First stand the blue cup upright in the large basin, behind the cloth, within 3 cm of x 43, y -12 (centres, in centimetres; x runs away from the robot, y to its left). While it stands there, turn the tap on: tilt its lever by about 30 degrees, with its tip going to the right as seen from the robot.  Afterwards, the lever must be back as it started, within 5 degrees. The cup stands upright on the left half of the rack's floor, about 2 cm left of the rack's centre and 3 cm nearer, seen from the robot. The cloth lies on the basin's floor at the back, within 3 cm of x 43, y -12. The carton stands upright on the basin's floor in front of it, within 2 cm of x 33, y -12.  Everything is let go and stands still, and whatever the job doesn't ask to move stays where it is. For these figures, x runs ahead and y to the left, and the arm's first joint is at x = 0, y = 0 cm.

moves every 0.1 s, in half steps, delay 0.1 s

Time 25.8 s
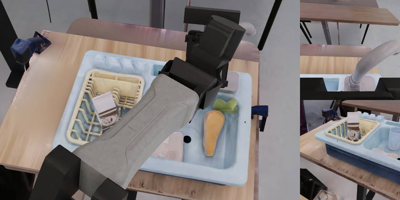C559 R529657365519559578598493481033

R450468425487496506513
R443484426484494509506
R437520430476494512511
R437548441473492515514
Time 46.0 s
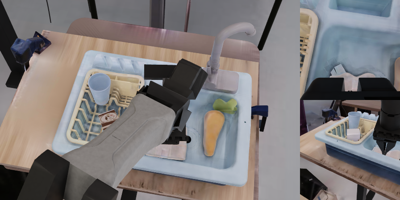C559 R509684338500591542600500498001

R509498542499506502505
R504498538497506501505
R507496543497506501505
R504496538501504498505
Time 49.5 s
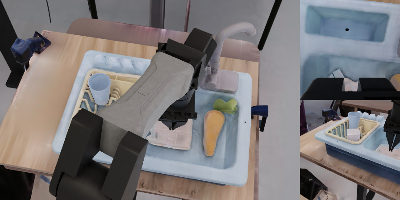C559 R513685347497597524600504495001

R505498532500500494505
R502498527500502494505
R501498526498502495505
R502498529498502495505
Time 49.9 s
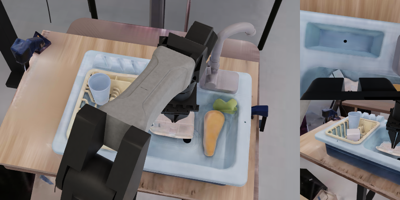C559 R514685350498597526600503496001

R502498529498502495505
R499498519497502497505
R498498510495502496505
R495498507495504496505
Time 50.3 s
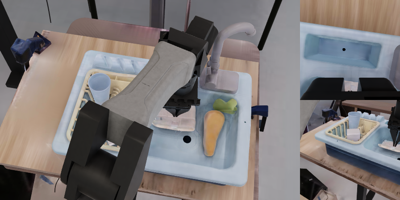C559 R515685353498596527600503496001

R496498505495504496505
R496498505495504496505
R496498505495504496505
R494498504497502497505
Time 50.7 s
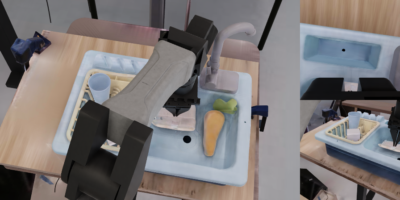C559 R515685354499597526600502496001

R495498502498502499505
R496498499498502499505
R496500499499500502505
R496498499499500502505
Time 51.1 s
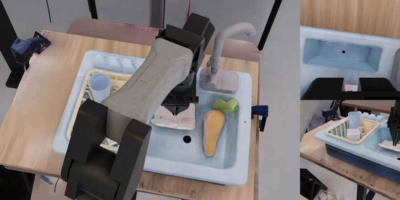C559 R514685354501597525600500495001

R496500499499500502505
R496500499499500502505
R496500499499500502505
R498500499499498502505
R497474497507496503505
R497450492516492502505
R491430479528486505508
R483412466541480505508
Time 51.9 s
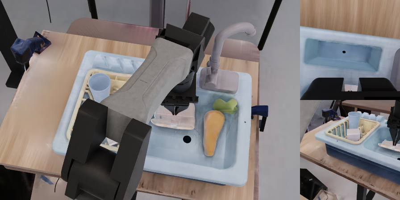C559 R513684353499597526600502496005

R480404458552478503512
R489404463562478501508
R490414470567476499514
R488424476567474499508
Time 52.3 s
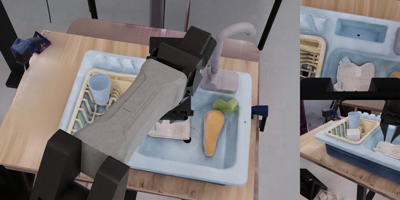C559 R508675343492591541600508503019

R482432476567472499514
R477434476566472496507
R469438475566470496513
R463442475567470494507
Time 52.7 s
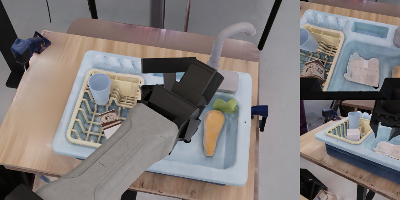C559 R503668335483576563598510514038

R456452474567472494512
R453460473565472493506
R467464487552478493500
R471468493549480491506
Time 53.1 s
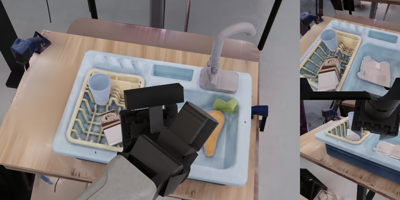C559 R495666328474559577596509525050

R474472496545482490506
R470480488540484490500
R474478490537486489500
R485476494533490487500
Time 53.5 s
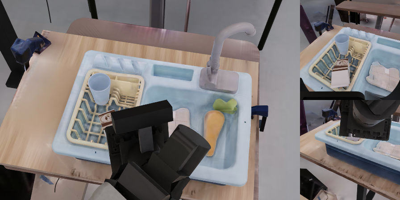C559 R490665326469547582594507532056

R491478496530492488500
R493482495528492489500
R490486492525494491500
R488486491523494490500
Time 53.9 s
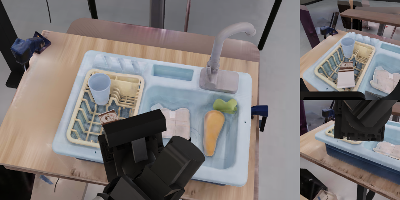C559 R488665326467542585594505535056

R487486490523494490500
R492484493523494490500
R498486495519496490500
R501486496516498491500
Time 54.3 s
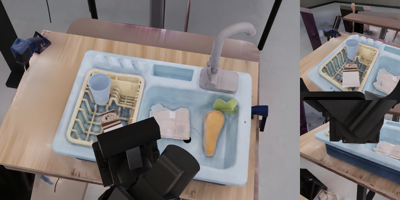C559 R486665325465537586593503537056

R501486498514498491500
R501488496513500490500
R501490496513500490500
R501490496509500493500
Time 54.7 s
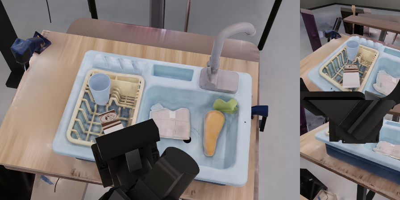C559 R485664324465535587593499537056

R504492500507500494500
R504498501
hold
hold
